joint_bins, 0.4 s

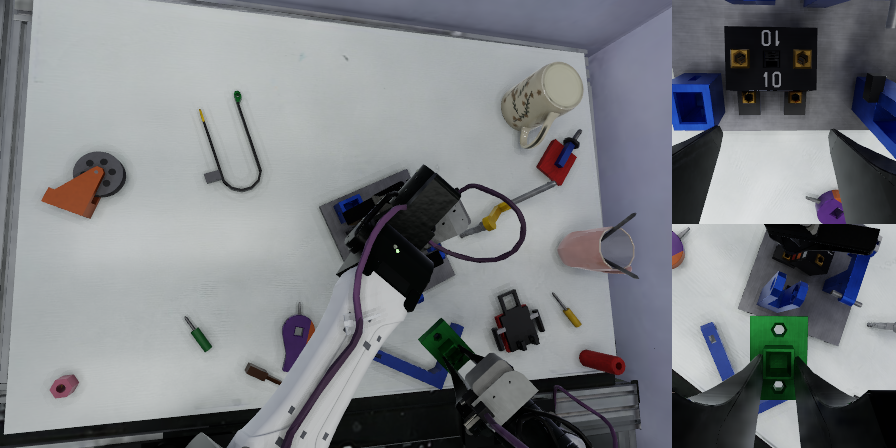R joints 66 64 64 -48 26 7, 177 -83 210, 64 37 -67, 67 -71 25, 22. L joints -40 119 101 -48 14 21, 340 -14 92, 15 -45 -88, -90 -42 6, 80. Camera 297 199 700, 12 -23 -97, -2 -97 23

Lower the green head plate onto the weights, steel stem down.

128 128 128 128 128 128 0 125 136 129 135 125 128 249
